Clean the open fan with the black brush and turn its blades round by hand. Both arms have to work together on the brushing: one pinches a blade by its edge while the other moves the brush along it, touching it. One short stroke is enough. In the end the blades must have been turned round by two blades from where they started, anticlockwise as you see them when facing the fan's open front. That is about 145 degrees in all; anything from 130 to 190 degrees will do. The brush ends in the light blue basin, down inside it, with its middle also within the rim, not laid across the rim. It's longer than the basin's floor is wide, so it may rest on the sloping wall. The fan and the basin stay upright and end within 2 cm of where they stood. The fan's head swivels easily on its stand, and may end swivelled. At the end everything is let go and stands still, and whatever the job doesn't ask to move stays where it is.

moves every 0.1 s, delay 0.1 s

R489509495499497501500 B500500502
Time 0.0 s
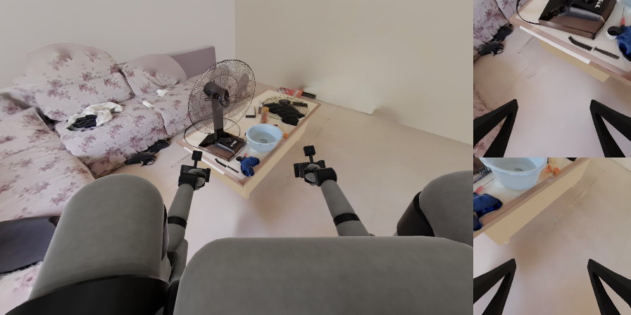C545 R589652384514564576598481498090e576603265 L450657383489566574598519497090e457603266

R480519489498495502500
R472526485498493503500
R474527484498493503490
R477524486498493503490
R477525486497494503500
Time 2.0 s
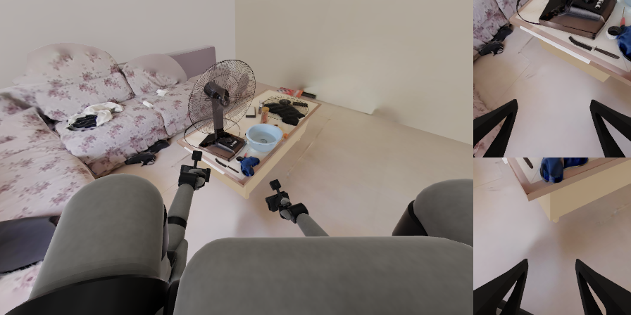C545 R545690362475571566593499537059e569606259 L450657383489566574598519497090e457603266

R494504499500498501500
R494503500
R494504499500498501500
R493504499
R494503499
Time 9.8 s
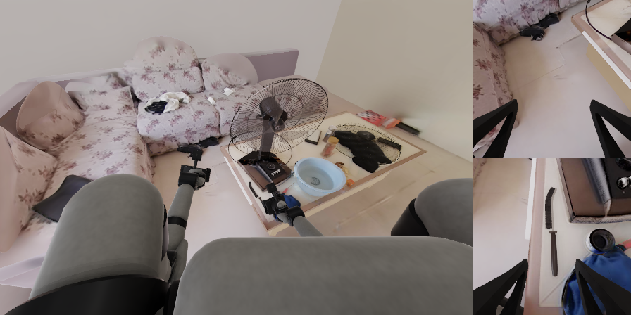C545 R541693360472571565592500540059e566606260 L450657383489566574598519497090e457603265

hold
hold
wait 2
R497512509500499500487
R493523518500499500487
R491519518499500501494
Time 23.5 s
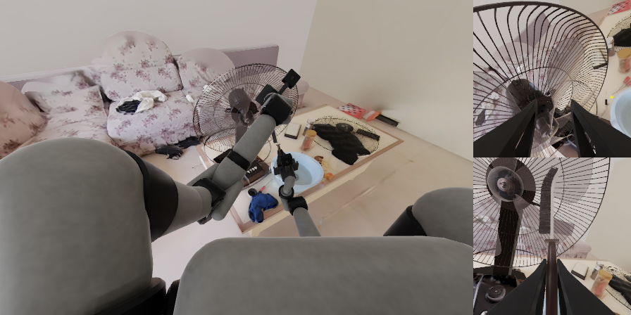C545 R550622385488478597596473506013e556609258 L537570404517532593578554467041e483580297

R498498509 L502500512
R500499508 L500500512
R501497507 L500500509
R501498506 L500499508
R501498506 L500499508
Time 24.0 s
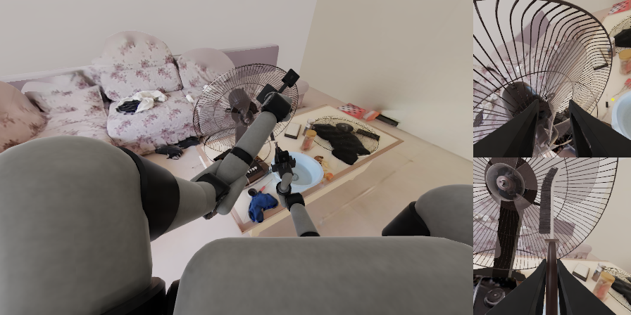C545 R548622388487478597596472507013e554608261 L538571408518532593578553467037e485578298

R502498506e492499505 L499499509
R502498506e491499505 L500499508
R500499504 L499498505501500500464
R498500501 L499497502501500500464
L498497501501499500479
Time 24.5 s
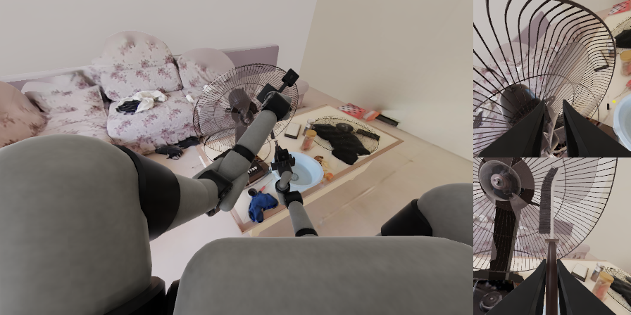C545 R549622389489478597596473505013e552607263 L538571411518531593578553467008e487577299

L498498501501499500493
L498499501500499500493
L498499501500499500493
L498498501
L499498501
L499498501
L498498501
L499498501
L498499501
L498499501
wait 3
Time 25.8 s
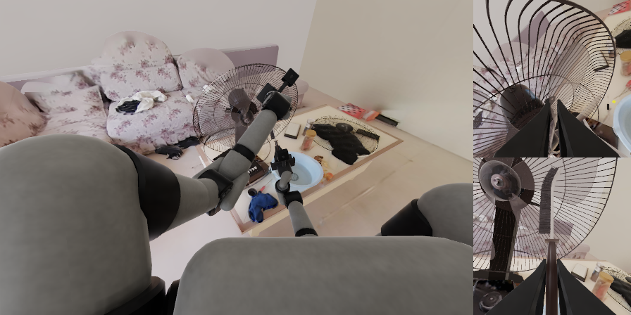C545 R549622389489478597596473505013e552607263 L538572411518532593578553467008e487577299

hold
hold
hold
R495499514499500501490
R490498528499499502490
R491494528
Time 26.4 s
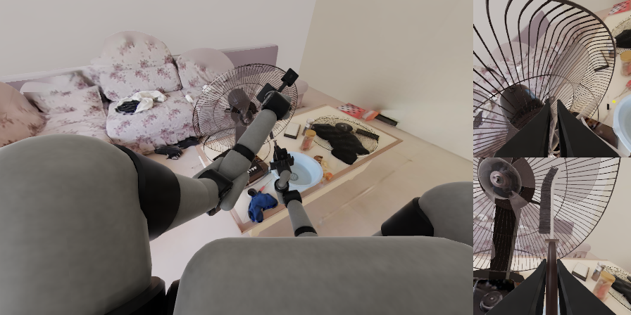C545 R546623394487480597596474507013e552605267 L538572411517532593578553467008e487577299

R498488521
R503492516
R510494511
R515489509
R520485509
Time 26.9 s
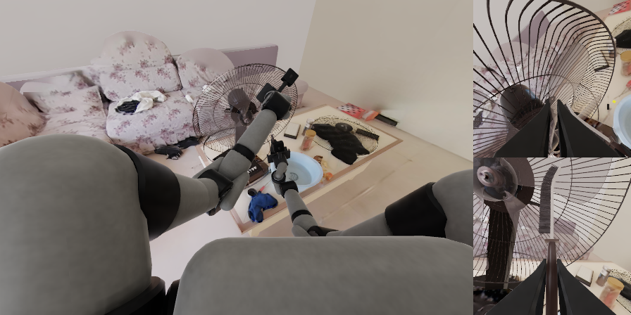C545 R547620401487479597596474507013e552601276 L538571411517532593578553468008e487577299

R521482510
R520482510
R518483510
R519483510
R518486510
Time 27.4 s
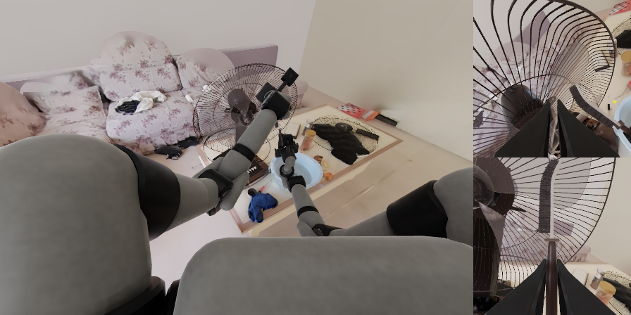C545 R556614404488478597596474506013e555600277 L538571411517531593578553468008e487577299

R518488509
R519487510
R523489496 L501501499
R527492483
R522501481
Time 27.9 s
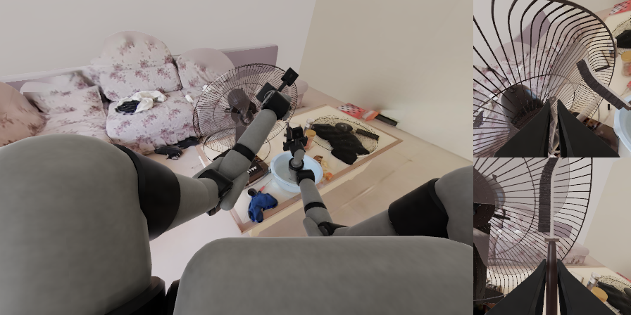C545 R565604404487475596596474506013e558601276 L538571411517531593578553468008e486577299

R523511482496501501490 L497498498501501496493
R528504482497500501490 L493496497502502493493
R528496485 L495496497502502493493
R530503488496501500490 L489494496503503489493
R532510489493501502490 L482490493505504483493
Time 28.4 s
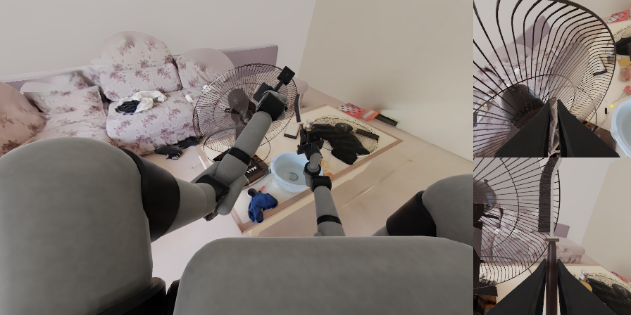C545 R577605397488479597596475506013e562605267 L534569410522527594583546468008e484581296

R523508492495502501490 L488494495503503488493
R520517497491503501490 L486496495503502488493
R518527502487502503490 L481493494504503483493
R514520501491501502490 L487495495503503488493
R516522502490502502490 L487498496503503490493
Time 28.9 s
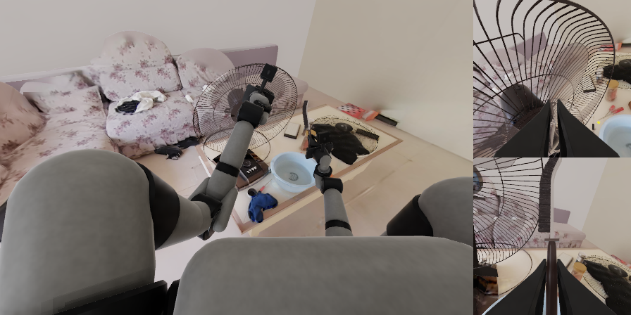C545 R588613395492492599597478506013e564606265 L527565407531515594590527466008e481590289

R514530506486503503490 L482497495504503486493
R513527506488503502490 L484497495504503487493e503515485
R514526505488503502490 L483499495504502487493
R516531506485503503490 L479499495504502484493
R514525504488503502490 L483500496503502487493
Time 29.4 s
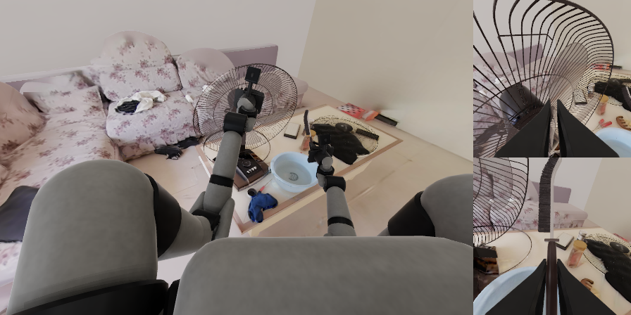C545 R593627398496515599599485506013e565604267 L519564404538501593592509462008e482596283

R511524502487503502490 L481501496503502486493
R509529502484504503490 L475502495504503482493
R505530497481504503490 L471504494505503479494
R500525493481504503490 L471506495505503479494
R494519491482504503490 L471508496505502479494
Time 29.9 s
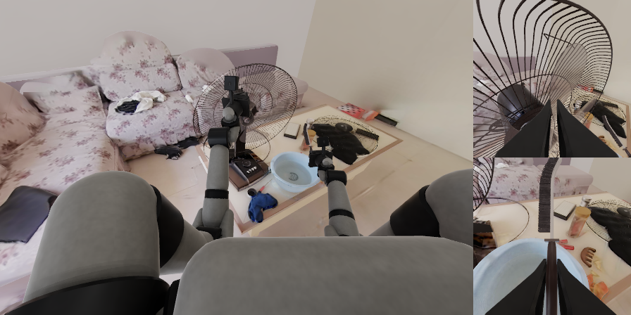C545 R597641396501543590600491503013e566602271 L508565402541484589589485456007e485601276

R489516492483504503490 L471510497505502479494
R489515491483504503490 L471513497505502479494
R490516490482504503490 L471515497505502479494
R490516490482504503490 L472517498504502479494
R490515491483504503490 L473519499504502479494
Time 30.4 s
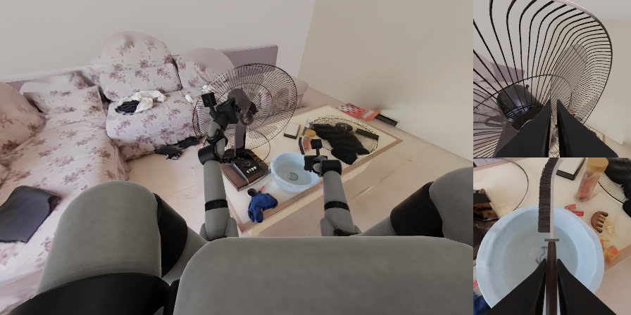C545 R591650390502569572600498499013e565600276 L497569400538462584576462448007e490602272

R490518489482504503490 L475522499504502478494
R490519488481504503490 L475523499504502478494
R493510494489503501490 L478525500503502479494
R497500500 L480527501503503479494
L482529502504503479494
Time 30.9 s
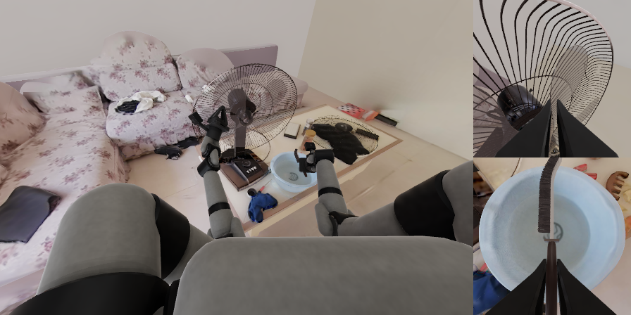C545 R587657387502583555600502494013e563596282 L486578399527443578556443440007e494601273

R502500499 L484530502503503479494
R502500499 L487531502503503479494e496495510
R502501499 L489532503503503479494e493494512
L491532504503503480494
L493533504503503481494
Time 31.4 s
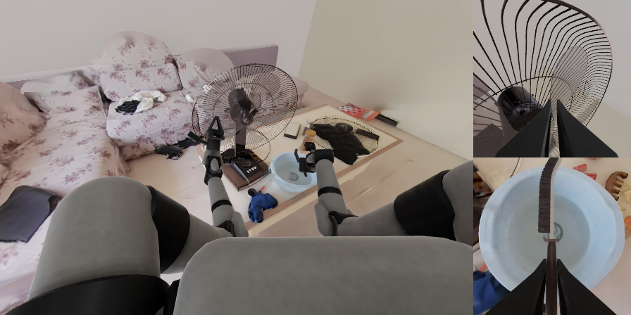C545 R587657386502583555600501494013e563596282 L479589400509430571530434431007e493596281

L496534505502503480494
L498535505502504480494
L500535506502504480494
L501530506502504483494
R499502501 L501524504501503489494
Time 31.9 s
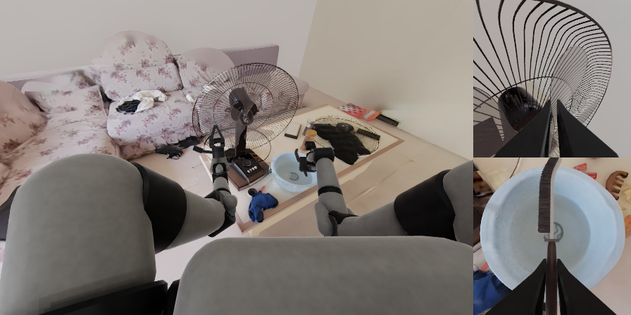C545 R587652387503583555600501493013e563596282 L478600402488425565503434425007e487586293

R500507498 L502522504501502490494
R499504497 L503523503500502489494e495514507
R499498501 L504524502500502490494e497518504
R499497500 L504519502500502493494
R499497500 L504517502500502494494
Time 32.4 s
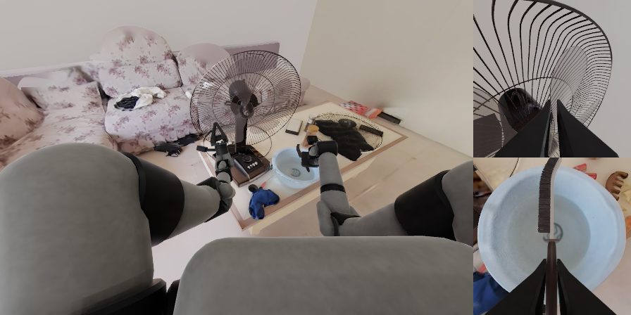C545 R588646386503584555600501493013e564595282 L478596404479425563491437423007e485581298

R499496500 L504518501499501494494
R500495501 L505518501499501494494
R500495501 L505518501499502493494
R500496501 L506518501499502493494
R499498500 L505516501499501495494
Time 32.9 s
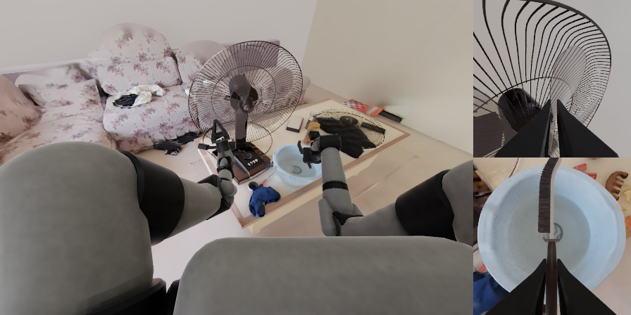C545 R588640387503584555600501494013e565595282 L478594405474425561485440421007e486580298

R499498499 L505513500498501497494e502510498
R499498500 L504511499498501498494
R500497500 L504509499
R500497500 L503509499
R500497500 L504509499
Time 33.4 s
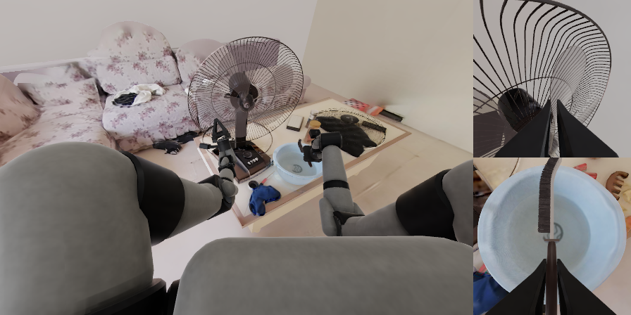C545 R588639386503584555600501493013e566595282 L479593405472426561483441421007e486580298

R500498500 L503508499
L503505500e502504497
L503505500e503504497
L502505500
L502505500
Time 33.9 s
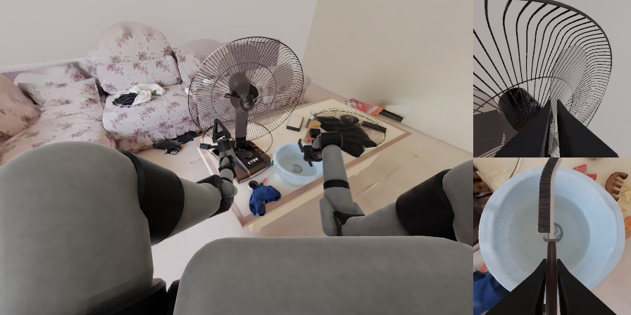C545 R588638386503584555600501494013e566595283 L479594405472426561483441421007e486580298

L502506500e504503498
L502506499e504503498
L502506499e505503498
L502505500e505502498
L502505500e505502498
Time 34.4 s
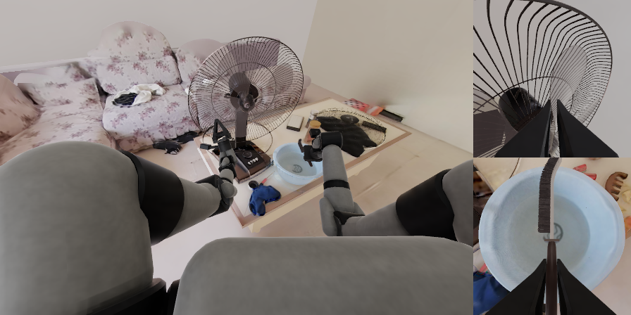C545 R588638386503584555600501493013e566595283 L479594405472426562483441421007e485580298

L502504500e505502498
L501504500e506502498
L501504500e505503498
L501504500e506503498
L501503500e506503498
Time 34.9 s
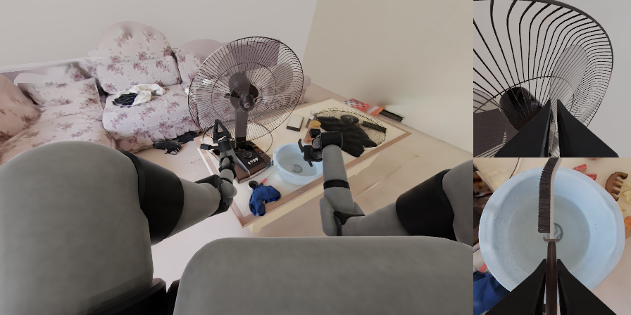C545 R588638386503584555600501493013e566595283 L479594405472427562482441422007e485580298

L501503500e506503498
L501503500e506503498
L500503500e506502498
L501502500e507502498
L501502500e506502498
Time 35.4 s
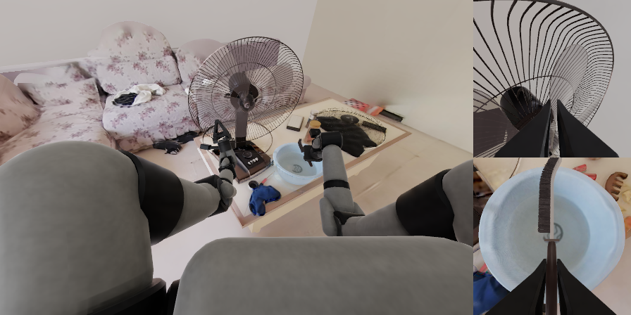C545 R588638386503584555600501493013e566595283 L479594405474426562483440422007e485580298

L499502500e506502498
Le506502498
Le506502498
Le506502498
R499511501493499501490 L499501500500500500521
R499522502486499501490 L499501500500500500521
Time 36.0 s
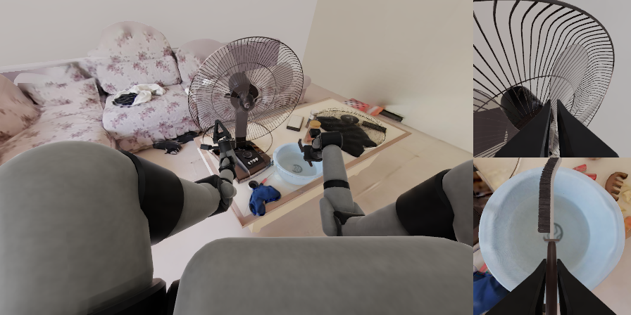C545 R587640386502585552600501494013e566592286 L480595405473427563482439423011e485580298

R499525504484499501490 L499501497501499500521
R499520506486500501490 L499501495502499500507
R499518508490500501490 L496510487501499500507
R501514510494500500490 L493518480501499500505e507533472
R498505506497500500490e498454526 L494514485e507532474
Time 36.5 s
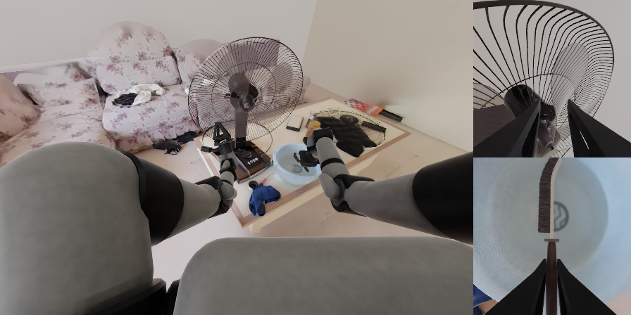C545 R587656386499596528600503494013e567578299 L480599402474427563483439422035e486585295

R498503508500499499490e498485513 L487520486
R499514508500499499490 L484521488
R501517503499500499520 L473524487501500499505
R499515499498501500520 L472533487500500499505
R497506501500500501517 L480525490
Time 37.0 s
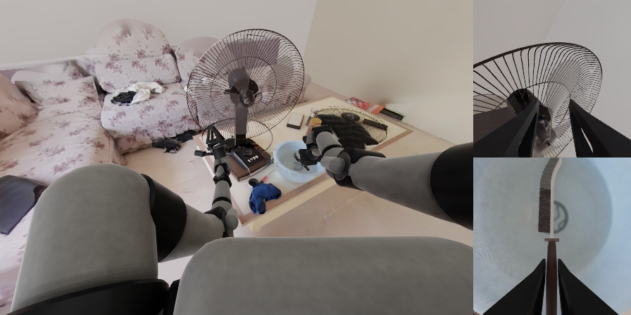C545 R587652387500596527600501495030e567561306 L472601397473428564482439423040e487593285

R499493501501500500505 L489508495
R499486498 L496492500503500500500
R498475494e507423518 L497489501e503504498
R504463496504500498500e507422513 L494490500e505512493
R504459505508500498500 L497502497
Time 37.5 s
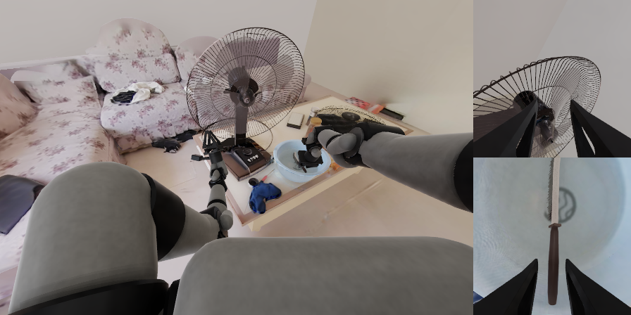C545 R585646384498596527600503495034e568548309 L469600397473426562483440422040e484594285

R502469503506500498500 L500509497
R501488498 L497498499
R500492497503501500507 L498493501
R499491497504501500507 L500496501
R500488498501501500500 L499493502
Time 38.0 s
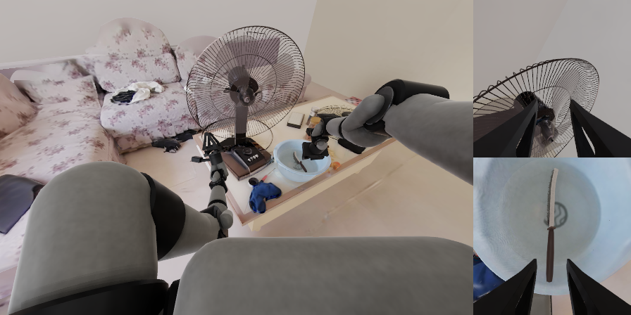C545 R586640383500595533600502496040e570534309 L470608395473428564481438423040e484594287

R500489501 L495487502
R500496501 L494490501
L497498498
L498501498
L497498499
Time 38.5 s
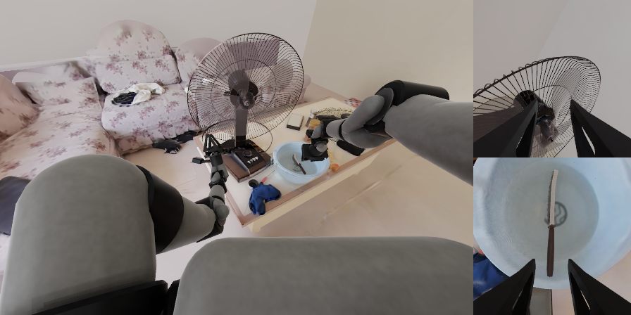C545 R586640384500594533600502495040e570533309 L470608396473428564481438423040e482590290

L497495501
L499497501
L499498500
hold
hold
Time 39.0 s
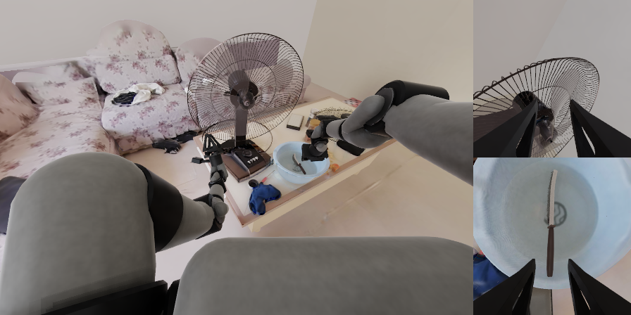C545 R586640384500594533600502495040e570533309 L469607396473427563482440422040e481589291

hold
hold
hold
hold
hold
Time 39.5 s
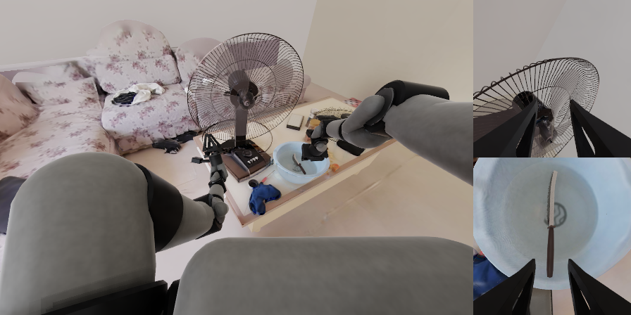C545 R586640384500594533600502495040e570533309 L469607396473427563482440422040e481589291

hold
hold
hold
hold
hold
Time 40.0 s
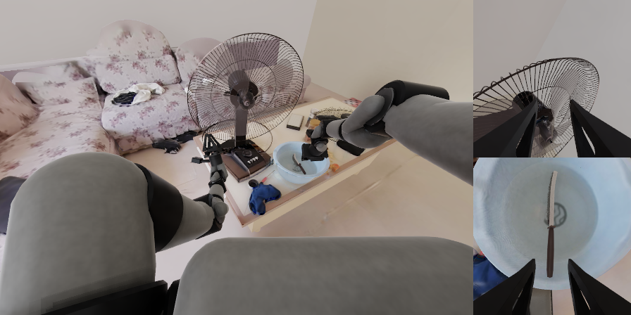C545 R586640384500594533600502495040e570533309 L469607396473427563482440422040e481589291

hold
hold
hold
hold
hold
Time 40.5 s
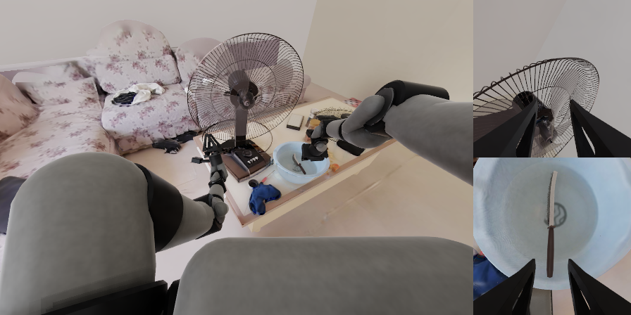C545 R586640384500594533600502495040e570533309 L469607396473427563482440422040e481589291

done
